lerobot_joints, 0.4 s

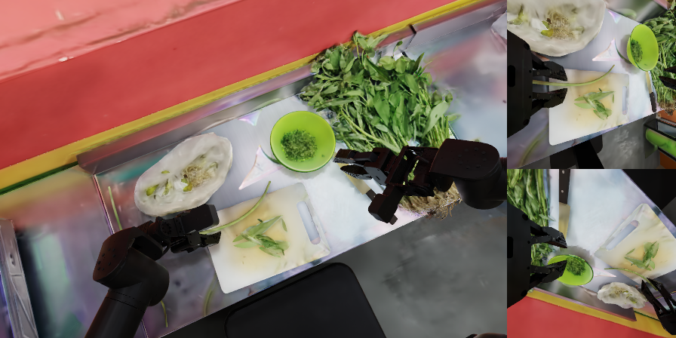R joints -78 -70 122 -119 16 20 12, 418 -226 86, 49 35 -80, 66 46 60, 34. L joints -38 48 -63 -92 4 22 -55, 399 140 23, -4 -48 -88, -100 7 0, 21. Camera 266 94 970, 25 -12 -96, -40 -92 1
{"right_j1.pos": -78.1, "right_j2.pos": -70.2, "right_j3.pos": 122.0, "right_j4.pos": -118.6, "right_j5.pos": 15.8, "right_j6.pos": 20.3, "right_j7.pos": 12.2, "right_grip.pos": 36, "left_j1.pos": -37.6, "left_j2.pos": 48.1, "left_j3.pos": -63.1, "left_j4.pos": -92.5, "left_j5.pos": 4.1, "left_j6.pos": 21.7, "left_j7.pos": -55.3, "left_grip.pos": 22}

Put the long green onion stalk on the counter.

{"right_j1.pos": -78.8, "right_j2.pos": -72.3, "right_j3.pos": 122.1, "right_j4.pos": -121.4, "right_j5.pos": 17.0, "right_j6.pos": 21.2, "right_j7.pos": 13.0, "right_grip.pos": 36, "left_j1.pos": -37.5, "left_j2.pos": 48.0, "left_j3.pos": -63.1, "left_j4.pos": -92.2, "left_j5.pos": 4.0, "left_j6.pos": 21.5, "left_j7.pos": -55.2, "left_grip.pos": 23}
